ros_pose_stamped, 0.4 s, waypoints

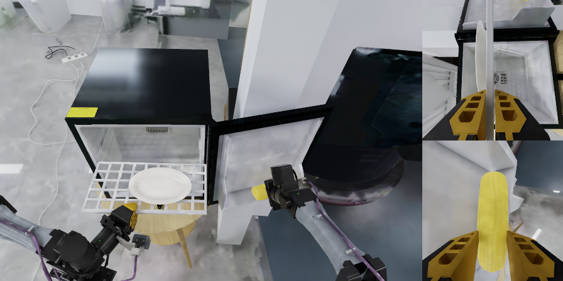R 433 -161 175, 59 14 -79, -65 -51 -57, 38. L 152 230 315, 97 -22 1, 1 0 -100, 8. Camera -114 -39 991, 65 15 -75, 29 -96 6
right_pose: {position: {x: 0.4333, y: -0.1605, z: 0.1749}, orientation: {x: -0.834, y: 0.448, z: -0.241, w: 0.213}}
right_gripper: {position: 0.0382}
left_pose: {position: {x: 0.1525, y: 0.2298, z: 0.3148}, orientation: {x: -0.438, y: 0.552, z: -0.554, w: 0.442}}
left_gripper: {position: 0.0080}

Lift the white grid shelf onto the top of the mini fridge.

right_pose: {position: {x: 0.3880, y: -0.1429, z: 0.1939}, orientation: {x: -0.911, y: 0.287, z: -0.227, w: 0.190}}
right_gripper: {position: 0.0000}
left_pose: {position: {x: 0.1044, y: 0.1167, z: 0.2084}, orientation: {x: -0.352, y: 0.612, z: -0.604, w: 0.368}}
left_gripper: {position: 0.0000}
